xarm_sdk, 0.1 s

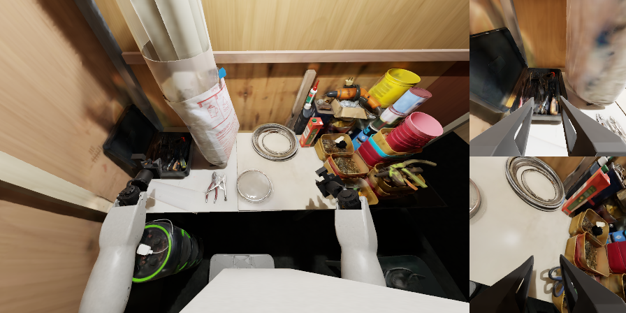R 496 -383 178, 75 -2 -66, 38 -80 46, 44. L 546 444 268, 95 3 -31, 3 -100 0, 44. Base. Head 0 56. Camera 160 59 872, 56 0 -83, 0 -100 0
right.set_servo_cartesian([495.7, -382.7, 178.2, 145.1, -36.4, 48.0])
right.set_gripper_position(420)
left.set_servo_cartesian([545.7, 444.0, 268.2, 179.7, -72.2, 2.0])
left.set_gripper_position(413)
base.move(0.0, 0.0, 0.0)
head.move(0.0, 55.8)

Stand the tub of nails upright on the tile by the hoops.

right.set_servo_cartesian([505.0, -401.0, 179.8, 149.3, -38.2, 41.5])
right.set_gripper_position(415)
left.set_gripper_position(421)
head.move(0.0, 55.7)
